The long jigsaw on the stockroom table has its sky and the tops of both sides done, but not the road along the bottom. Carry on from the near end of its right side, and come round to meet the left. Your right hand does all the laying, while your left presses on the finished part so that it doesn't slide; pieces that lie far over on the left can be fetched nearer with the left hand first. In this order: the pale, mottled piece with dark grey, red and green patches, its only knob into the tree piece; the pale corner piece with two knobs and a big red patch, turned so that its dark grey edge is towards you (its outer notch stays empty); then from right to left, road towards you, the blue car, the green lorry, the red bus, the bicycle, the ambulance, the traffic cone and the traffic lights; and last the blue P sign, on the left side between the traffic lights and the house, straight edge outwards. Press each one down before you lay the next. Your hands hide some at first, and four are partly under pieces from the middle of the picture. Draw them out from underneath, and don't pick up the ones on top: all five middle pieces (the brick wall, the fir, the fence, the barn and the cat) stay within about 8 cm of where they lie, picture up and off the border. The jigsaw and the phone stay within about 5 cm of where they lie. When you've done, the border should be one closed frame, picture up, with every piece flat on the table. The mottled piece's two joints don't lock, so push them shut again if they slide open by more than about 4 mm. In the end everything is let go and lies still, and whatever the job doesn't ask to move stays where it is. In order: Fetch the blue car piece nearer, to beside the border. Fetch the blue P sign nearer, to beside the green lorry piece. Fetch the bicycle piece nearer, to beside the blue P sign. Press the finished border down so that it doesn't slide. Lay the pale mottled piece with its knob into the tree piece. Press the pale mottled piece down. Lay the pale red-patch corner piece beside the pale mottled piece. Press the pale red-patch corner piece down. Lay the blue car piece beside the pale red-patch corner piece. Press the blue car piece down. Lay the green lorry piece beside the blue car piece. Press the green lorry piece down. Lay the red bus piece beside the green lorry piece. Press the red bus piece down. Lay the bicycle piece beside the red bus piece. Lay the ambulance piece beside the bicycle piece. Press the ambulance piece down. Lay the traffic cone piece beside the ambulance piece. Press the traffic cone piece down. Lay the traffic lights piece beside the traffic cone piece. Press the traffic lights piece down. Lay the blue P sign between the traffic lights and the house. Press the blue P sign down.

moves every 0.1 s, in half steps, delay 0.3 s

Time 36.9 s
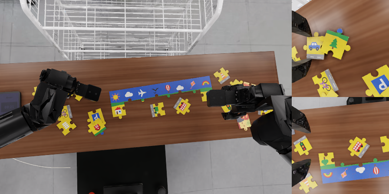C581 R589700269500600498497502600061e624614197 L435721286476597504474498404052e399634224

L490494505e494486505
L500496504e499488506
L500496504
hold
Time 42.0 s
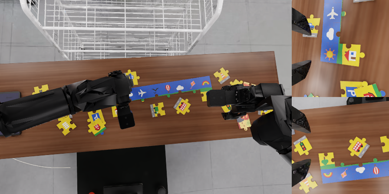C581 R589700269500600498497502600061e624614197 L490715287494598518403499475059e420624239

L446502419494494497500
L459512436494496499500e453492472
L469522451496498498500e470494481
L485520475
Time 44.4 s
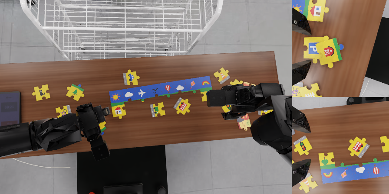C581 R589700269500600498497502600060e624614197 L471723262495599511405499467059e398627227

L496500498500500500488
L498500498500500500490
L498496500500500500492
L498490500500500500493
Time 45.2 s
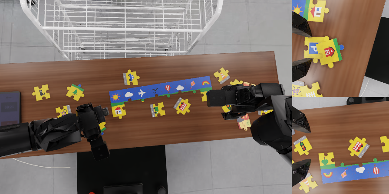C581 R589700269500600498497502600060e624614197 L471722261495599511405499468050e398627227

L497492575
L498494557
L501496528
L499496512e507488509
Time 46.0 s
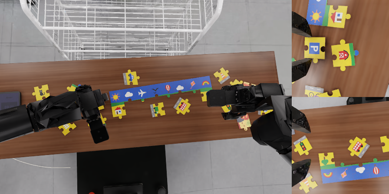C581 R589700269500600498497502600060e624614197 L470720274495599511405499467050e402623232

L514486497498514500490
L525474491496528500490
L543474490496548502490
L553484487496564502490
L567492483498576500490
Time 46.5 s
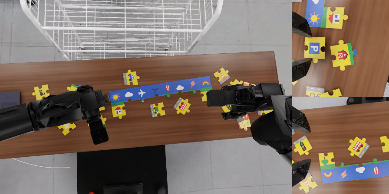C581 R589700269500600498497502600060e624614197 L473718273496599510403499474050e403621233

L567498485498582500490
L571500483498584502490e593458543
L569500485500584502490e598458537
L567500485500586500490
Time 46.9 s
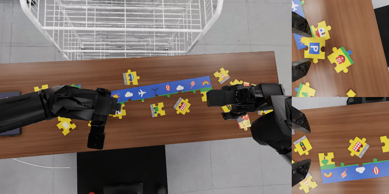C581 R589700269500600498497502600060e624614197 L485715269501600508403499523050e413616240

L567500483500584500490
L563504486502576500490
L563512484504570498490
L547520485502552498490
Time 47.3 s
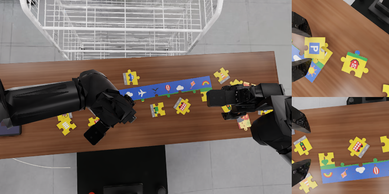C581 R589700269500600498497502600060e624614197 L501716265506600505435500576050e432610246

L533524485500538500490
L511522493500520500490
L509516487
L500510498
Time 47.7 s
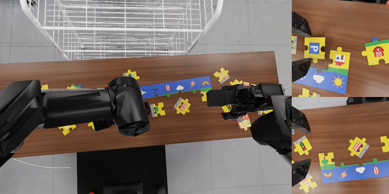C581 R589700269500600498497502600060e624614197 L512718263510599505476498597050e444608247

L500508500
L498508500
L498506500e495522494
L498504500500500500514e495524494
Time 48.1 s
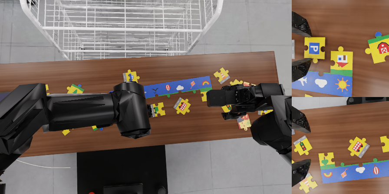C581 R589700269500600498497502600060e624614197 L514721262511599503481499598050e445614246

L500502496498498498508
L500500498498498500506
hold
hold
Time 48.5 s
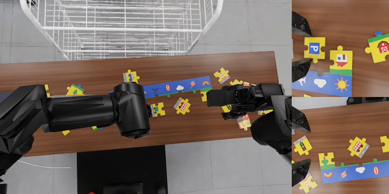C581 R589700269500600498497502600060e624614197 L514722262511599504481498598054e445616245

hold
hold
L500492500
L498482500
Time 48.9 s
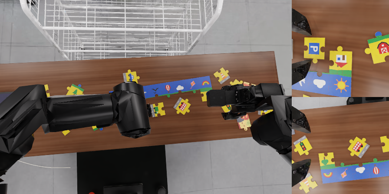C581 R589700269500600498497502600060e624614197 L514722262510599503481499598057e444616245

L478472502500486500500
L458468502498472500500
L426472501494454503500
L409478497494440503500
L385490499492426503500
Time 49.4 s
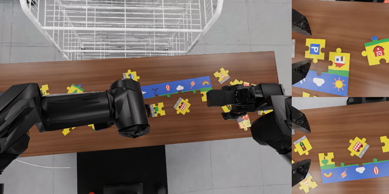C581 R589700269500600498497502600060e624614197 L511718261510599503474500596057e440616245

L377500496492420503500e368502465
L369504495494418505506e369492453
L366502491495420507506
L368502491495420507505
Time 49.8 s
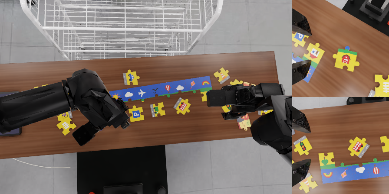C581 R589700269500600498497502600060e624614197 L491714261507600502433503574057e420619241

L372504489495418507500
L386506489496424504500
L397508490496432504500
L421516492498450502500e455486452
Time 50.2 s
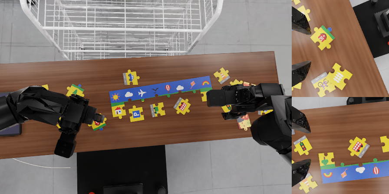C581 R589700269500600498497502600060e624614197 L464714261502600501403502523063e395618229

L439524496498462502500e471488469
L469522493498482502500
L489516495500494502500
L498510496
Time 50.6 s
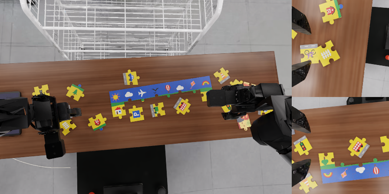C581 R589700269500600498497502600060e624614197 L445717260500600500402500479063e382617216

L500504498
hold
hold
L500512498
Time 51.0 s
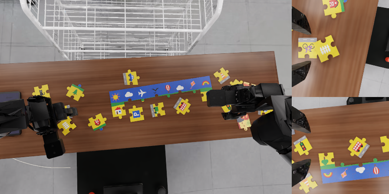C581 R589700269500600498497502600060e624614197 L442719259499600500404499474063e381617214

L500522498
L498522496
L498518498
L498510500
L500506498
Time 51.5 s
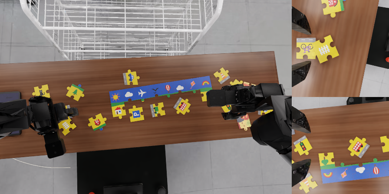C581 R589700269500600498497502600060e624614197 L443721259499600500403499474063e382618215

L500502498498500500493
L500500498498500500493
L498500500500500500489
L498500500500500500492
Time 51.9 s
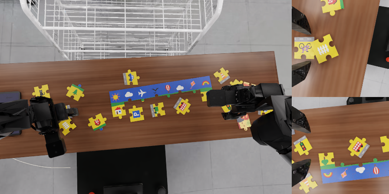C581 R589700269500600498497502600060e624614197 L442723259499600500404499474062e382619215

L498500498500500500488
L498500498500500500490
L498496498500500500492
L498490498500500500492
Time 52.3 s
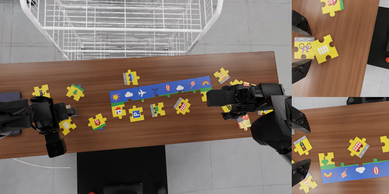C581 R589700269500600498497502600060e624614197 L443722259499600499403499474054e382619215

L498488502500500500492
L499486506
L487488535
L474492563
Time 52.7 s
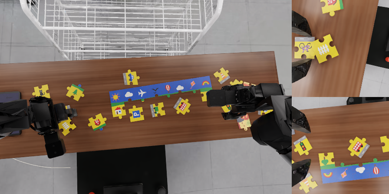C581 R589700269500600498497502600060e624614197 L442722259499600499403499474052e382618215

L474494567
L481496548
L492496523
L499496510
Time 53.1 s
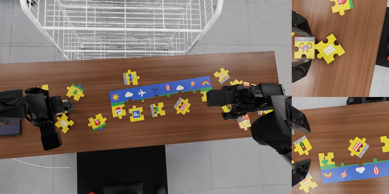C581 R589700269500600498497502600060e624614197 L439720266499600499403499475052e383617217

L504498504
L504498502
hold
hold
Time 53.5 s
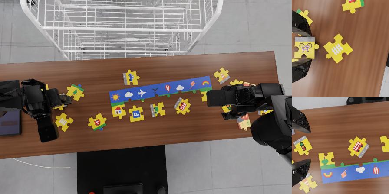C581 R589700269500600498497502600060e624614197 L437720270499600500403499474052e385617219

L521486492500518500490
L540474480500534500490
L571472465500560500490
L588480453498576500490
L611488443498592500490
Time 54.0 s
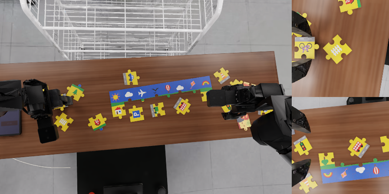C581 R589700269500600498497502600060e624614197 L440718270499600500402499482052e386616221

L616496438500600500490
L622500434500604500490e604482574
L620500436498604500490e620478573
L605508443500596502490
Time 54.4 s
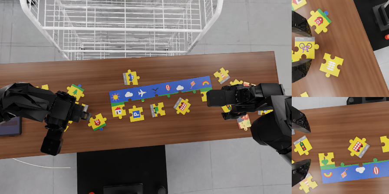C581 R589700269500600498497502600060e624614197 L459715260499600500408499538052e396615230

L595520448500584502490
L574526456498564502490
L561526466498548500490
L527522485500524500490
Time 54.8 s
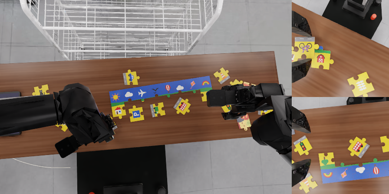C581 R589700269500600498497502600060e624614197 L483716248499600501455499590052e418613242

L509514491500506500490
L498512500e502496502
L498512500e502496502
L496506500
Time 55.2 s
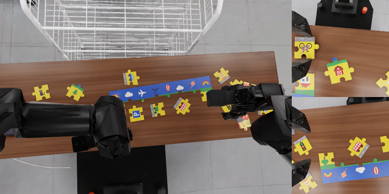C581 R589700269500600498497502600060e624614197 L493720243499600501482499598052e431616245

L498504500
L500504500500500500514
L498504500500500500508
L498502498500500500506
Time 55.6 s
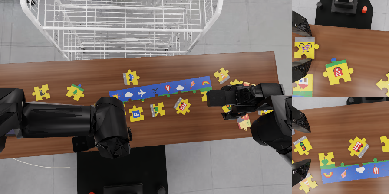C581 R589700269500600498497502600060e624614197 L492722243499600501482499598052e431616245

L500502498
hold
hold
hold
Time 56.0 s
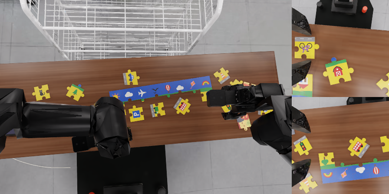C581 R589700269500600498497502600060e624614197 L492722243499600501482499598059e431616245

hold
L500492500
L500482500
L499472508500484496486
L500466516501470492486
L499474528503448486475
L501482530500434480481
L495492533496420476474
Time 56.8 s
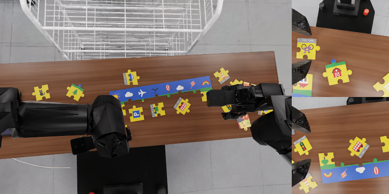C581 R589700269500600498497502600060e624614197 L492719243500600500475500597054e428615244

L499496532491412473481
L499500532485412471477
L499500532483412472484e424522445
L497498534479412472491e435518448
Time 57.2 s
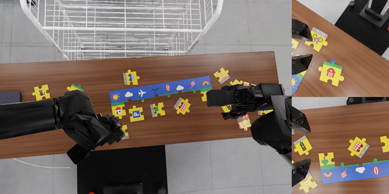C581 R589700269500600498497502600060e624614197 L492715250514599503431508572027e412618239

L497498530477416470500
L497500532471416469500
L499498532467418467500
L498498538465420469500
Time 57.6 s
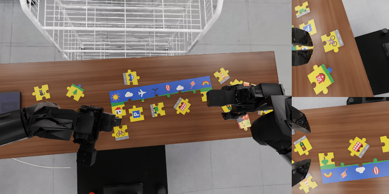C581 R589700269500600498497502600060e624614197 L492715257532595505406531514006e397624228

L498498538463420470500
L498498538459422468500e485512473
L496498539454426466500e490510479
L492498543453428469500
